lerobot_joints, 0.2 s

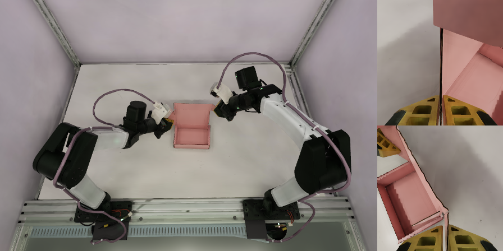R joints 17 91 70 -39 -27 -33, 347 -117 160, 29 57 -77, 85 -52 -7, 1. L joints -23 96 38 24 30 13, 342 64 79, 45 -74 -50, -82 -56 10, 1. Camera -112 -3 852, 49 -1 -87, -1 -100 0
{"right_j1.pos": 17.5, "right_j2.pos": 90.7, "right_j3.pos": 70.0, "right_j4.pos": -39.2, "right_j5.pos": -26.8, "right_j6.pos": -32.9, "right_grip.pos": 1, "left_j1.pos": -23.5, "left_j2.pos": 96.5, "left_j3.pos": 38.0, "left_j4.pos": 23.8, "left_j5.pos": 30.1, "left_j6.pos": 12.7, "left_grip.pos": 1}

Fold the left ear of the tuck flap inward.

{"right_j1.pos": 20.9, "right_j2.pos": 87.8, "right_j3.pos": 66.5, "right_j4.pos": -33.2, "right_j5.pos": -18.1, "right_j6.pos": -21.2, "right_grip.pos": 0, "left_j1.pos": -29.1, "left_j2.pos": 94.6, "left_j3.pos": 34.1, "left_j4.pos": 29.8, "left_j5.pos": 16.5, "left_j6.pos": 4.2, "left_grip.pos": 0}
